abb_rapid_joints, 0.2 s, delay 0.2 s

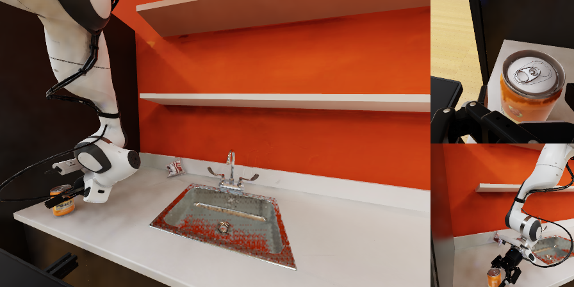R joints 5 21 20 -143 88 130 16, 327 353 173, -20 85 -49, 97 23 0, 88. Camera 12 -326 498, 95 25 -17, 26 -97 5
MoveAbsJ [4.9,21.2,20.2,-142.9,88.2,129.8,16.4], vmax, fine, tool0;
g_MoveTo 87.6;

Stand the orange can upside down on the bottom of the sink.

MoveAbsJ [4.9,20.4,20.3,-143.2,88.0,130.2,17.0], vmax, fine, tool0;
g_MoveTo 47.6;
